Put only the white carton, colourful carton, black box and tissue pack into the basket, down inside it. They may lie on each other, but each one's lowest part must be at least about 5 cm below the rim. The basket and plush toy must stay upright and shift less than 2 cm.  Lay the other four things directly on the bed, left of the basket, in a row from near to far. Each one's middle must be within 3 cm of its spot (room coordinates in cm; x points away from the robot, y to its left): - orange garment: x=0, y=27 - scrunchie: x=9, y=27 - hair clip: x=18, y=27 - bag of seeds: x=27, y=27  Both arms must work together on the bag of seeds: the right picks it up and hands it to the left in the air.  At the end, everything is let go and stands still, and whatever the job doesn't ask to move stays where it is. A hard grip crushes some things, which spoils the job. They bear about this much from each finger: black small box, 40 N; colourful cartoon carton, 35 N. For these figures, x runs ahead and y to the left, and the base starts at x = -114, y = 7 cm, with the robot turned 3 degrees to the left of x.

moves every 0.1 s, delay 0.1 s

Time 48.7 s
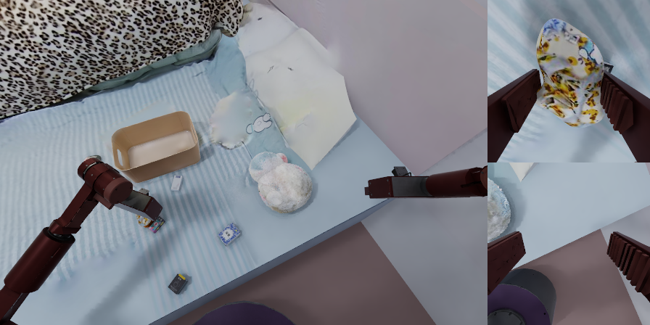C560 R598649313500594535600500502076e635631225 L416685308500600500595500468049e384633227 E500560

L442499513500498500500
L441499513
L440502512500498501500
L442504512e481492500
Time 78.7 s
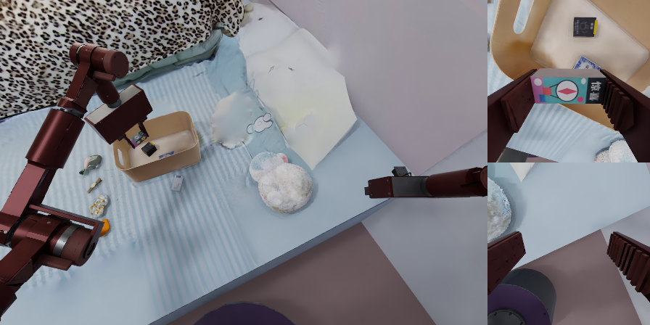C560 R598649313500594535600500501076e635631225 L415659364500600500558500582049e404607275 E500560

L497556512500501500500
L499559502
L501550500
L501543499
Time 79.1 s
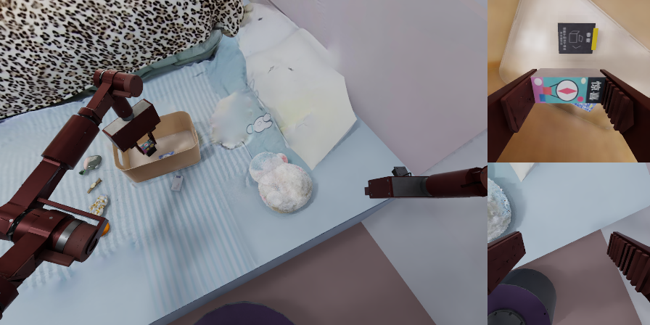C560 R598649313500594535600500502076e635631225 L414684366500600499559501581049e406605277 E500560

L500531499
L500521500
L500514500
L501509501
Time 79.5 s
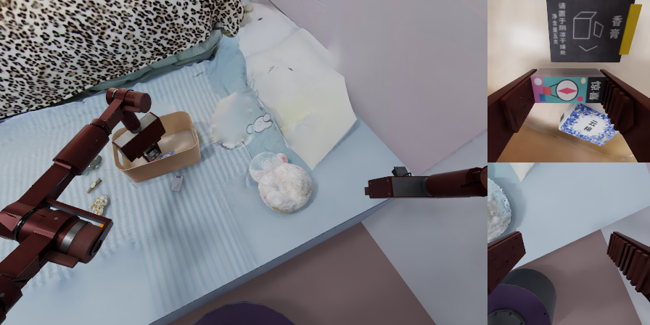C560 R598649313500594535600500502076e635631225 L414694366500600499558501581049e408605277 E500560

L500505501500500500516
L500501500500500500516
L500500500500500500505
hold
